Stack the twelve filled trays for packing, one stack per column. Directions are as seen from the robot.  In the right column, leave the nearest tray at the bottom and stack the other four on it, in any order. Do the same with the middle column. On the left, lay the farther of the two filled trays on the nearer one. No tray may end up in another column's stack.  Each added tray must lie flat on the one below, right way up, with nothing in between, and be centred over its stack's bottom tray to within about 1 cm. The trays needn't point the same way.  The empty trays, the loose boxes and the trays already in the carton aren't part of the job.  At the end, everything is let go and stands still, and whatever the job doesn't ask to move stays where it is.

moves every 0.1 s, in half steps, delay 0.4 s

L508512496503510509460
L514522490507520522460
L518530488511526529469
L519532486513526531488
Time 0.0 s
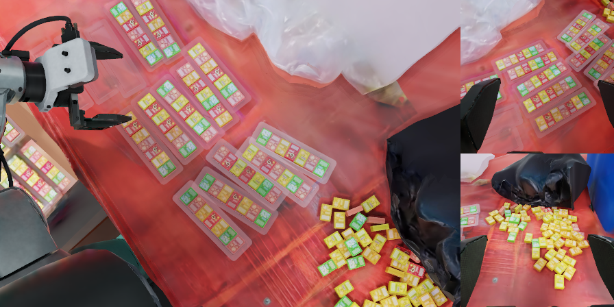C579 R522691216571532562566498425082e454658161 L466692305580558512516499401082e418678257

L520534485511528529500e482474534
L520534485511528529500e483472539
L520534482509528530500
L522532481508526527500
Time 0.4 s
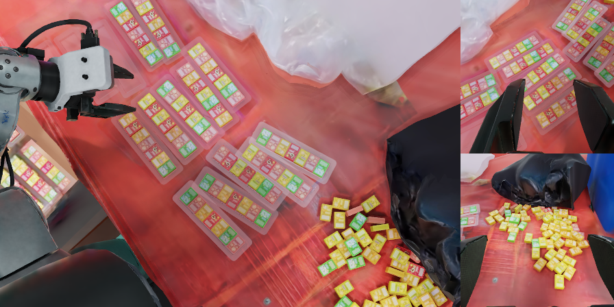C579 R522691216571532562566498425082e454658161 L469696303574567506505504400038e417676260

L519532486511526529500
L517532485511526529500
L516532487512526532500
L516534487512526532500
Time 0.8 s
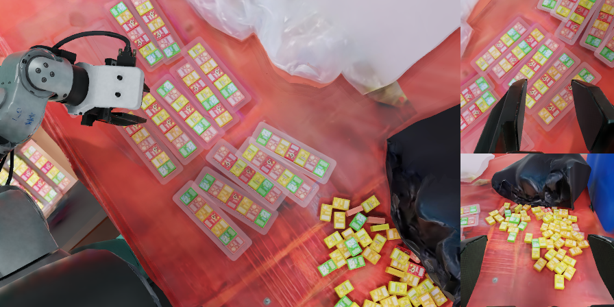C579 R522691216571532562566498425082e454658161 L473702301561579499486510401036e416672267

L515534488513526531500
L511538488510526531500
L508538491510526531500
L506540492512526532500
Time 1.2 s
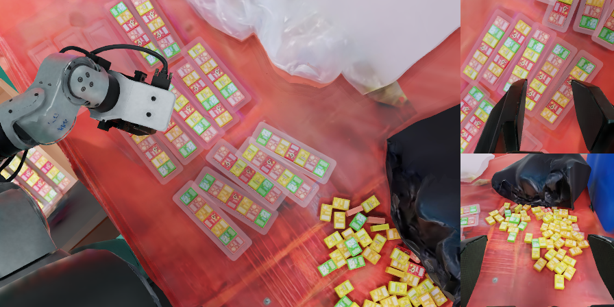C579 R522691216571532562566498425082e454658161 L476706298548588496470512405036e418670275

L502542494512526532500
L499542497512524532500
L498542499512524532500
L498540499514526533500
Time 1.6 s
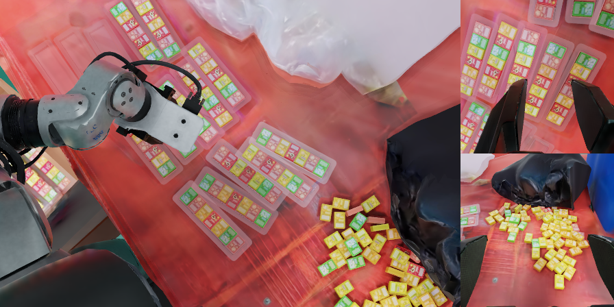C579 R522691216571532562566498425082e454658161 L480713296529596495450511414036e425668284

L494528501510518524500
L495524504511514519500
L499522502508514517500
L507518504509514516500
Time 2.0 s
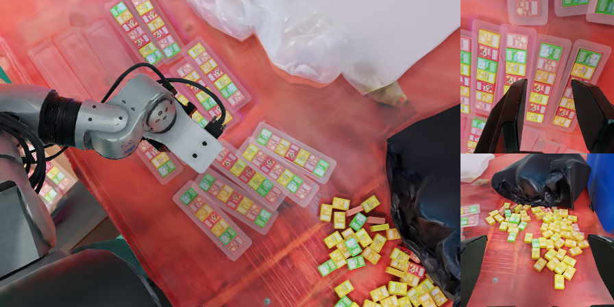C579 R522691216571532562566498425082e454658161 L482719294511599498435506424036e434668289

L503514507507510512500
L503510507506506506500
L504508508
L507508507
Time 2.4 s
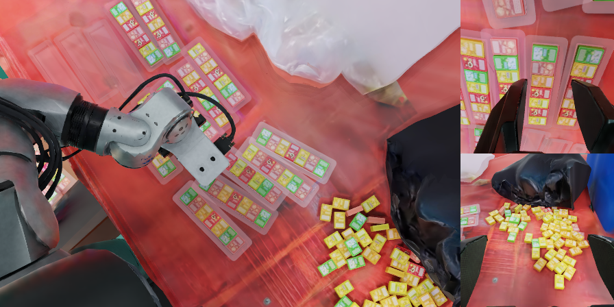C579 R522691216571532562566498425082e454658161 L481724294499600502427500431036e440668291

L509506508e507496504
L507506507e507494504
L504506505
L503502507
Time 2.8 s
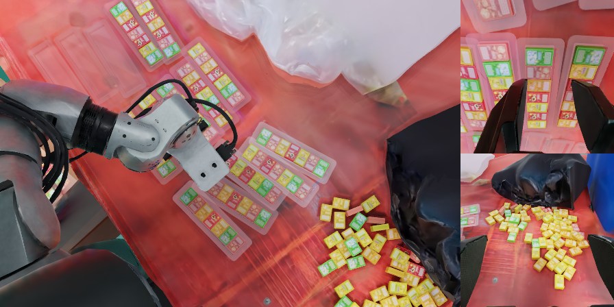C579 R522691216571532562566498425082e454658161 L480727293493600503425497434036e442669291

L506498509
L506496506
L507496504
L508496506
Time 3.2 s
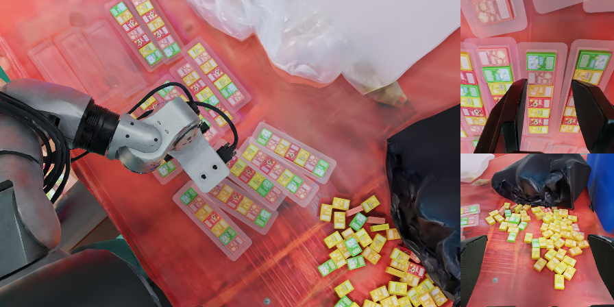C579 R522691216571532562566498425082e454658161 L481729293494600504424498435036e443669291

L508496506
L507496504
L503498502
hold
hold
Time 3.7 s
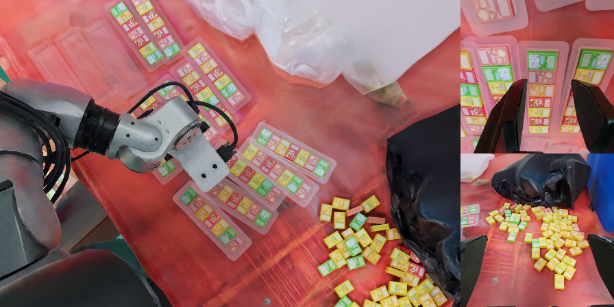C579 R522691216571532562566498425082e454658161 L481729294494600504425498434036e443669291

hold
L501502506
L500504510
L500510510
L498516506
L498522503
L498524499
L498520499
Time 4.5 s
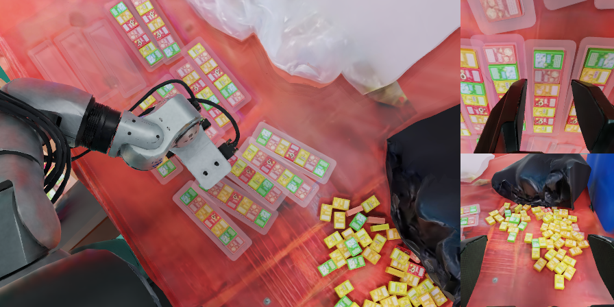C579 R522691216571532562566498425082e454658161 L481729295494600505425499434036e443669291

L497514498
L494508498499498502463
L495506497499498502463
L495504497499498502472
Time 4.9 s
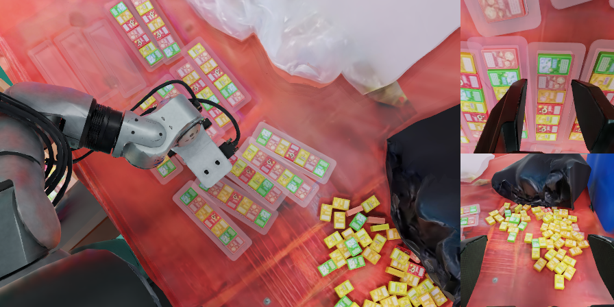C579 R522691216571532562566498425082e454658161 L482732296495600505425500434036e443670290

L495504497499498502472
L495504497499500502472
L495492497
L495478497
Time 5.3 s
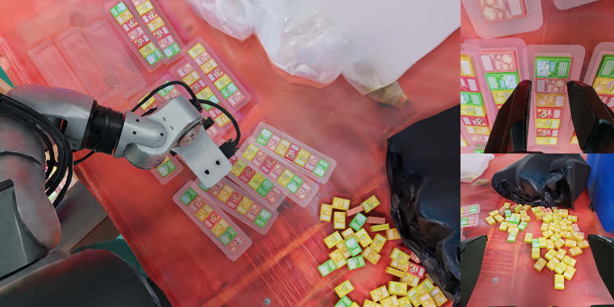C579 R522691216571532562566498425082e454658161 L482733296495600505425500434029e444670290

L497460498
L500450500
L503462502
L505480503
L504492505
L504494508
L504494508
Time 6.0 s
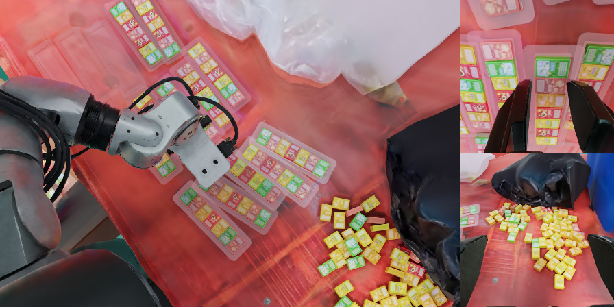C579 R522691216571532562566498425082e454658161 L481727295494600504425498434029e443668291

L504494508
L503494507
L502496504
hold
hold
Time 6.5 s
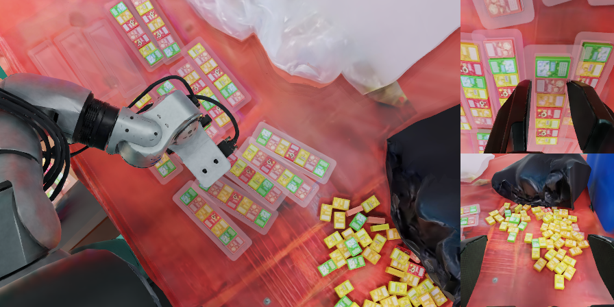C579 R522691216571532562566498425082e454658161 L481726295494600504425498434029e443668292

hold
hold
L479502478500504500490
L458502459500508500490
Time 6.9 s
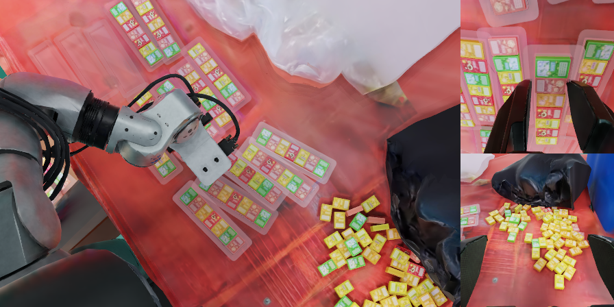C579 R522691216571532562566498425082e454658161 L481726295494600505425499434028e442667292

L454508454498510499490
L465514462499510497490
L481520478501508498490
L491524489
L497522493
L494522494
